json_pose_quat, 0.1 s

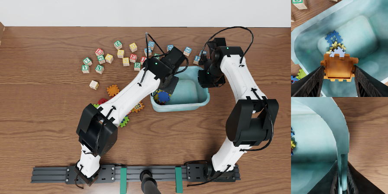R 363 -244 103, -2 1 -100, 6 -100 -1, 13. L 349 -62 149, 24 -22 -95, -46 -88 9, 50. Camera 20 37 893, 35 -2 -94, -1 -100 2
{"right": {"position": [0.363, -0.244, 0.103], "rotation": [0.006, -0.999, -0.030, 0.007], "gripper": 0.013}, "left": {"position": [0.349, -0.062, 0.149], "rotation": [0.080, 0.960, -0.227, 0.143], "gripper": 0.050}}

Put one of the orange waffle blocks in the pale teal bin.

{"right": {"rotation": [0.006, -0.999, -0.030, 0.008], "gripper": 0.006}, "left": {"position": [0.351, -0.063, 0.152], "rotation": [0.083, 0.959, -0.226, 0.150], "gripper": 0.038}}
